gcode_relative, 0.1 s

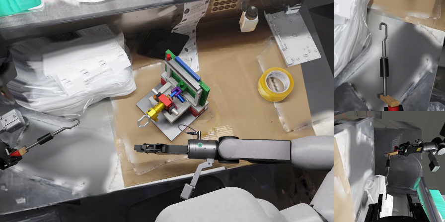R 317 68 130, 38 92 -3, -4 5 100, 44. L 417 411 146, 2 -27 -96, -98 -20 4, 20. Camera 108 61 1099, 29 -10 -95, -34 -94 0

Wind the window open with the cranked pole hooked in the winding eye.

T1 G91 G1 X0.8 Y2.9 Z-1.2 A0.3 B0.6 C0.2 S44.3
T2 G91 G1 X-14.5 Y-21.0 Z8.4 A-0.3 B0.8 C1.4 S0.0
